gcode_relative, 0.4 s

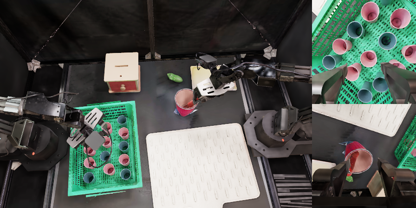R 88 -168 191, 5 38 -92, -40 85 33, 53. L -8 211 127, -2 -30 -95, -70 68 -20, 53. Camera -305 1 968, 45 0 -90, -5 -100 -2

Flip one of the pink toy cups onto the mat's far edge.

T2 G91 G1 X-0.4 Y-1.4 Z-33.4 A7.6 B-0.8 C-0.1 S52.8
